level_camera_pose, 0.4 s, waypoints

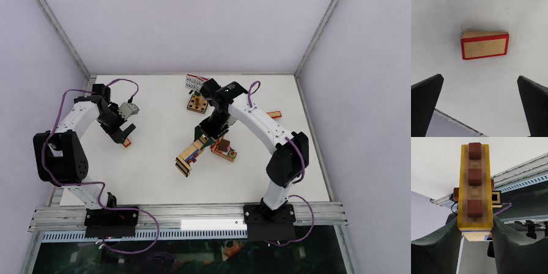R -5 722 372, -32 94 -13, 70 14 -70, 31. L -366 846 478, 14 96 23, 67 8 -73, 87. Camera 928, 2 88 48, 100 -2 0
R499681343468594487570514430031 L408712370514596523567508427087

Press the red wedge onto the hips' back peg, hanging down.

R499681343468594487570514430000 L409716369518597518569501427087
